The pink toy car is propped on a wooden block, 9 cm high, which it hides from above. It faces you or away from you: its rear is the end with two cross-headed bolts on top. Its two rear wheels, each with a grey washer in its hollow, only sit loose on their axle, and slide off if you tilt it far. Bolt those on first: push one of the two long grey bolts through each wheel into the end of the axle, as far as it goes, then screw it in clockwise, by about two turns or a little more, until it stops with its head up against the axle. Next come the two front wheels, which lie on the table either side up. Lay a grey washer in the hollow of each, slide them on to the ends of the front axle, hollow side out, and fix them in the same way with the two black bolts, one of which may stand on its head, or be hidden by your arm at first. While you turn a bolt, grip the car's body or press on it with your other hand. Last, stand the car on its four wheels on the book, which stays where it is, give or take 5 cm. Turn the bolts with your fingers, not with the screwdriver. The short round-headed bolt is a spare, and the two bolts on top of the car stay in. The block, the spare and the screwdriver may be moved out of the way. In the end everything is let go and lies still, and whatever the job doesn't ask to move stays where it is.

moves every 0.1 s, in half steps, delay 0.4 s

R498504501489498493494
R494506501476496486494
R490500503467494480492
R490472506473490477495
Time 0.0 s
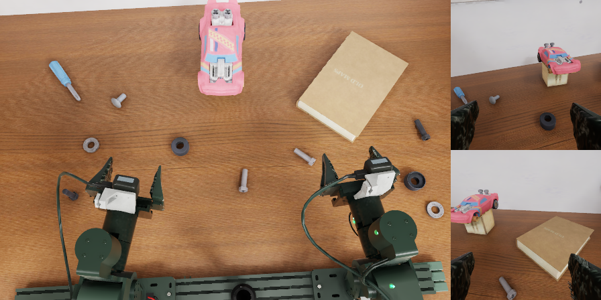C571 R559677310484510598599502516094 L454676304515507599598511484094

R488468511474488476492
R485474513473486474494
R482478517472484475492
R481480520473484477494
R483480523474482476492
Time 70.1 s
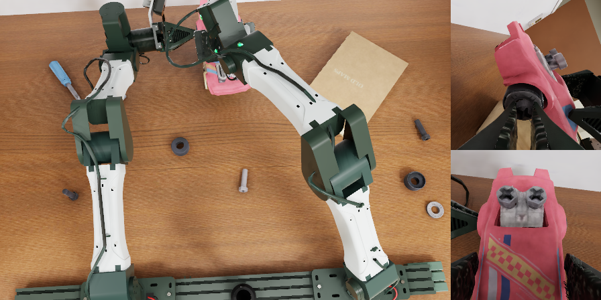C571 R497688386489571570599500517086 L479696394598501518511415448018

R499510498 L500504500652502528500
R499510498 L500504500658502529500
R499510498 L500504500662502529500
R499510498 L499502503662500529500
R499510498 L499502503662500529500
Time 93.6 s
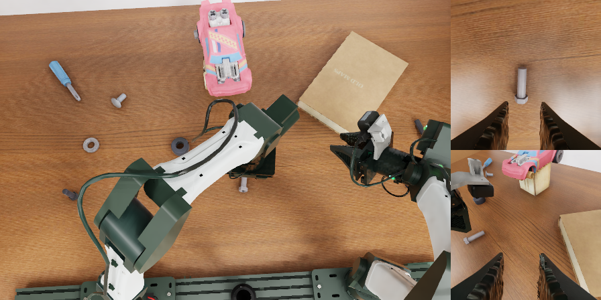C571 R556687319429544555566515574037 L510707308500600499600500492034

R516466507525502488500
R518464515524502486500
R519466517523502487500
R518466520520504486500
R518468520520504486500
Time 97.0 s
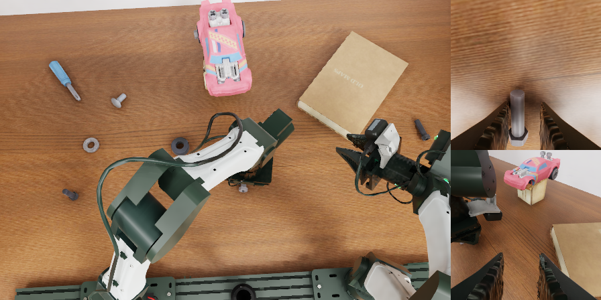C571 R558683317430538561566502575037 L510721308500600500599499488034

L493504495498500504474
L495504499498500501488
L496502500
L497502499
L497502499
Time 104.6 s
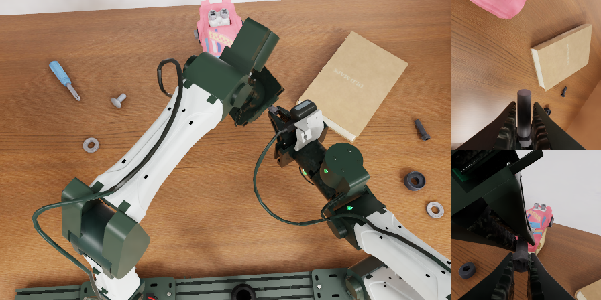C571 R521667328447512584584501554018 L519669334540587529571450549032

L490476494
L479456491
L473458525517504509500
L471464558532510516500
R501508522499494494490 L471488577540514525500
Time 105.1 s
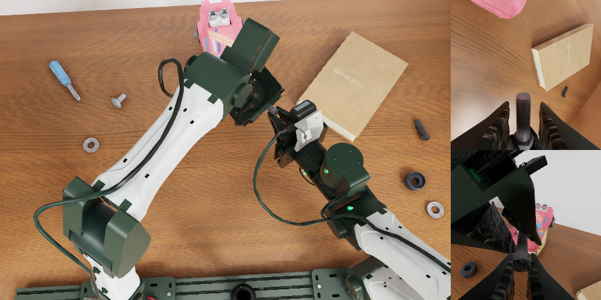C571 R521667328446512583584501554018 L518670334540587529572451550032

R504514544497486488490 L469510590541514532500
R502518540497486488490 L473522569529510530500
R505530541496478486490 L472522560524508530519
R514536548495472484490 L475512561525508527519
R523540563494468482490 L474508568528508528509
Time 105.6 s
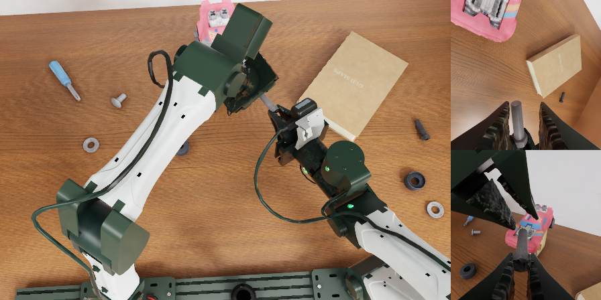C571 R522666330446512583584501555018 L515664341537585538575449541032

R508530537497470488490 L476508551521506525500
R506528534499466491490 L475510549519504526516
R510532541498462492490 L475508553522504526516
R522540559497462490490 L473508562526504529508
R510534538498466492490 L472510548519504526500
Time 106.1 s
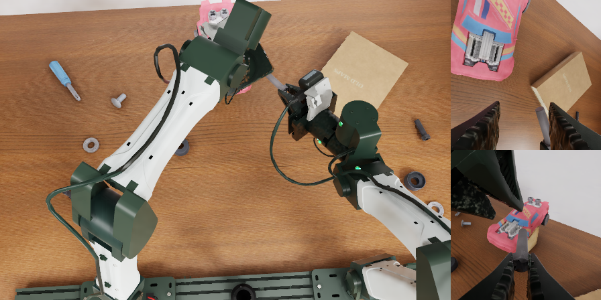C571 R527671343440520577579498562018 L511668352527583549584455530050

R501530538501464495490 L469510546518502527516
R496530549502462496490 L469508550519502528515
R500540564501462497490 L467512556521502532507
R498536545501470497490 L470510545516502528500
R501536541503468501490 L468508544515502530513
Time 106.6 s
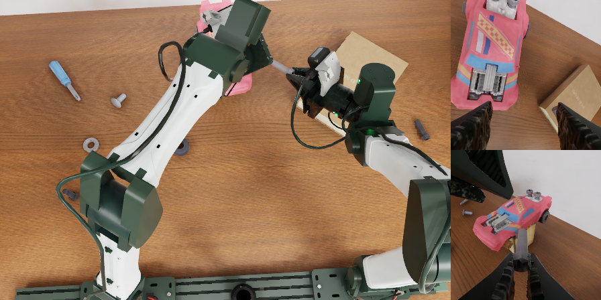C571 R532675355428525565567498575018 L508671361518579558590463523070

R506538547503466505490 L465506548518502531513
R514548561504464507490 L465506555519500533506
R511546540501472506490 L466508541514500529500
R501538541506472510490 L466508538513500530500
R492530551507470512490 L466506541514500531500
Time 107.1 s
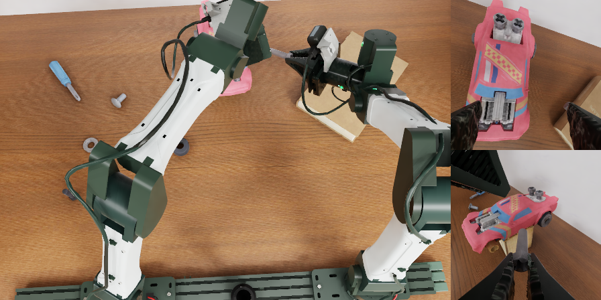C571 R533680370416526548550499587018 L504673371508574566595475517093

R491538561504470514490 L464510542514498531500
R492548553502472515490 L471508530510498525500
R492548542502476515490 L479502516506498518500
R490544531499478514490 L487496510504498511500
R491542521498480513490 L492494509505498509500
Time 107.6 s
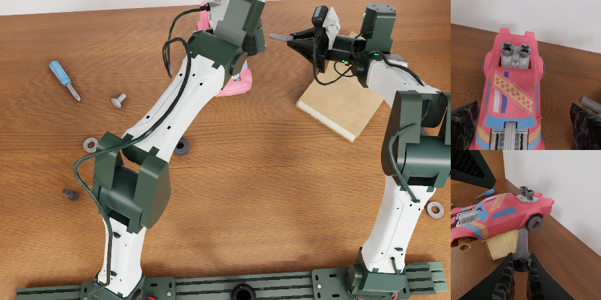C571 R534684382409521536537500593018 L499675378499569572598487515093

R493536511497484511490 L493496508504498507500
R488538503496486509490 L493496508503498505500
R486538499493488508490 L496498505
R485540502492490507490 L498500504
R485542502492490507490
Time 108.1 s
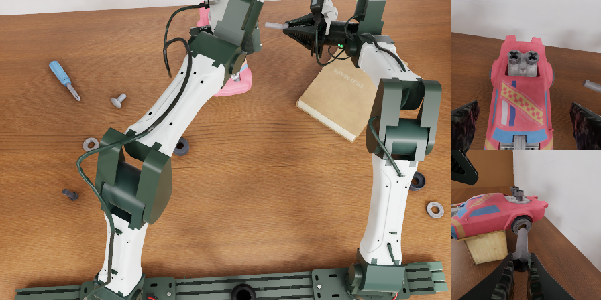C571 R533689393404513525525499597018 L497676380494568573599493514093

R482542501491492505490
R479542500491490505490
R478540499491490505490
R481538495491492505490
R485538490490494503490
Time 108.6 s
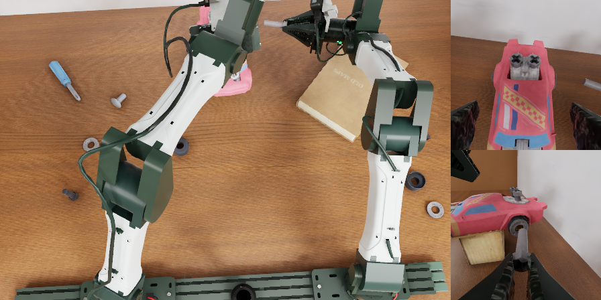C571 R532690396403509521521498598018 L496676381492567574599495515093

R487538489488494503490
R489538488489496502490
R488536491492496502490
R491532492494496501490
R493530492491498501490
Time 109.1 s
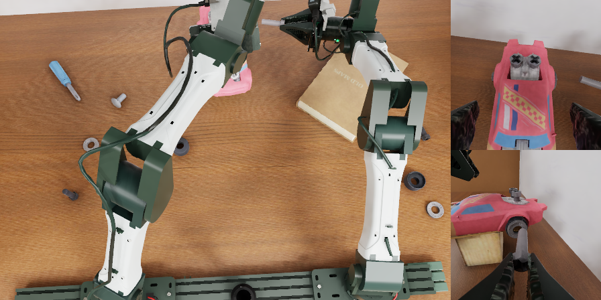C571 R531691397402507519519498598018 L496676381492567574599496515093

R497522495494498501490
R501508497
hold
hold
hold
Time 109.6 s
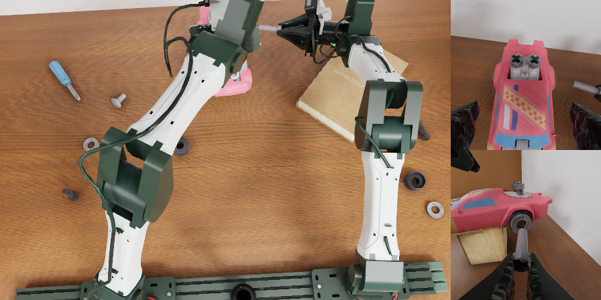C571 R529695396402507517517502599018 L496676381492567574599496515093

hold
hold
hold
hold
hold
R500498500544498493490
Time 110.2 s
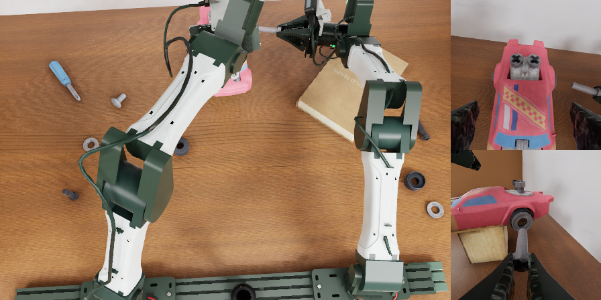C571 R529695396402507516516502599018 L496676381492567574599496515093

R500498500589494486490
R500498500626492478490
R501494502646490476490
R500492504659490475490
R501488506663490475490
R500490504663490475490
R502494503662490473490
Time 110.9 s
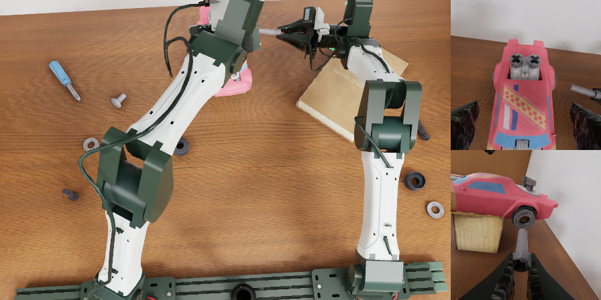C571 R529696395402507516513466593018 L496676381492567574599496515093

R495496507617492483490
R489496513576492491490
R484498516538492499490
R477498516521492504490
R475492512512492505490
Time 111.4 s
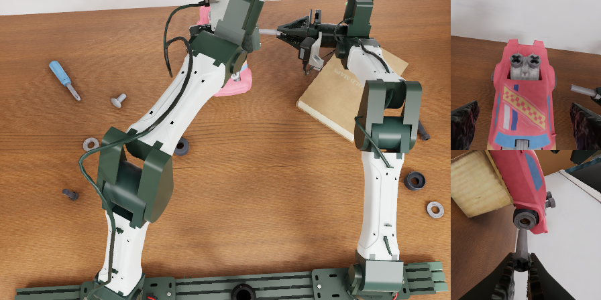C571 R529696395401506515498404527018 L496676381492567574599495515093

R477492509496492505490
R482488508495492503490
R483484507
R482484506
R482486506501498502490
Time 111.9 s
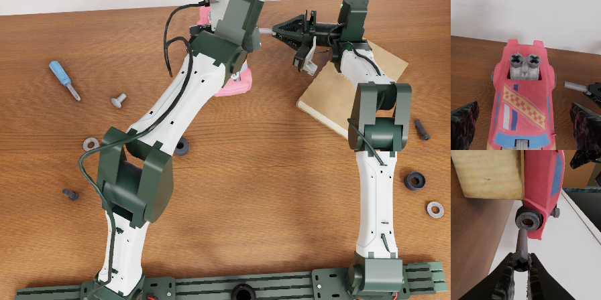C571 R526698397401503512497400501018 L496676381492567574599495515093

R485488506
R490490506
R495490507
R498486508
R498486508
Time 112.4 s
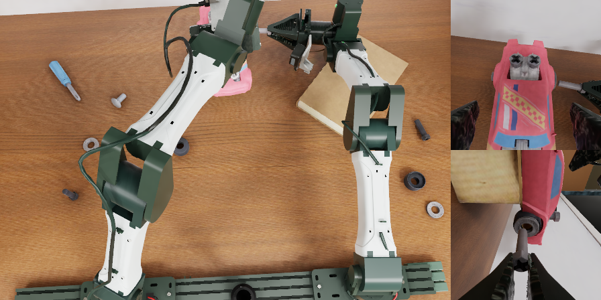C571 R523698397400502509498400502018 L496676381492567574599495515093

R498486508
R497488506
R498494504
hold
hold
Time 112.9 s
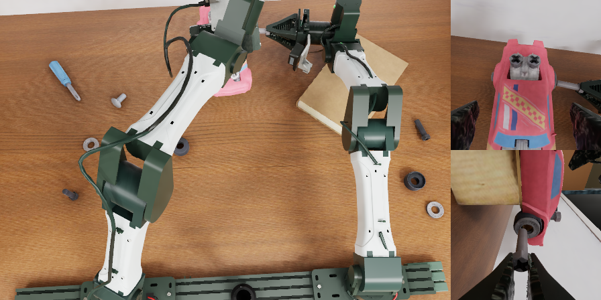C571 R523698397400502508499400504018 L496676381492567574599495515093

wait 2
L500512504
L499522510497502502500
L498538508493502504500
L498546508491502505500
L499546503491502505500
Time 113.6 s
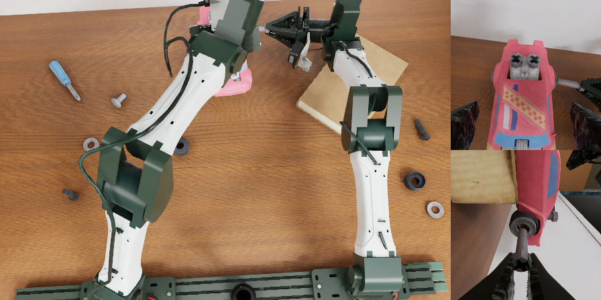C571 R523697397400502508499400503018 L496676381492566574599495515093

L501540502494502506500
L500524500496502505500
L499522498496502505500
L498524497494502506500
L498526497494502506500
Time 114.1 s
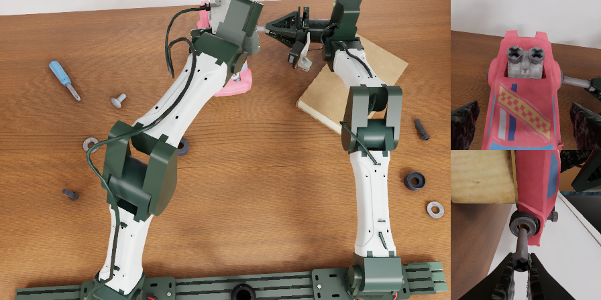C571 R523697397400502508499400503018 L496683383491569572599497515093

L498528497494502506500
L500524496494502506500
R498500501 L499524494494502506500
L499522494494502506495
R498500504502502499490 L499522491494502506495
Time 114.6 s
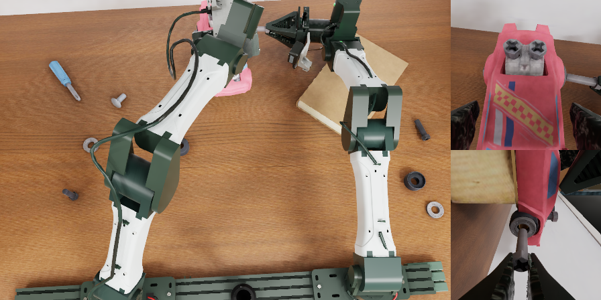C571 R523697397400502508499400503018 L496686383491570571599498515093

L499520491496502505500
L499518491496502505500
L499520491496502505495
L499520491496502505495
L499520491496502505493
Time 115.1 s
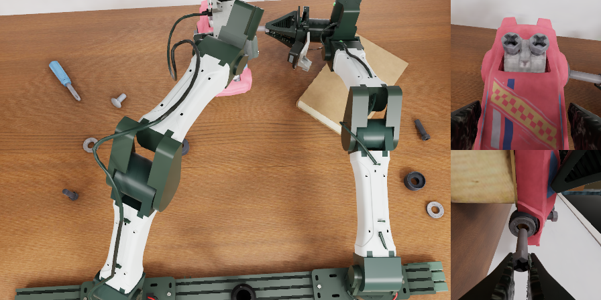C571 R522697398400502508499400503018 L496688383490571570599498516089

L499520491496502505493
L498520489496502505490
L498520489493502504491
L496520489493502504488
L496520489493502504488
